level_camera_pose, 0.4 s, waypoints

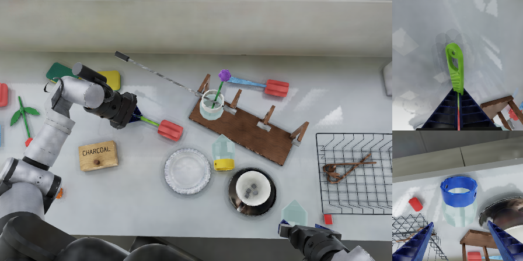R 303 904 -30, 4 96 26, -99 0 14, 93. L -195 984 325, 38 92 6, 43 -24 87, 5. Camera 1002, 0 96 27, 100 0 0
R576726242504596526401500514093 L451746331538592506543476587005

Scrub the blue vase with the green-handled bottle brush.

R576729243504597526401500514094 L451746332538592507544475587000
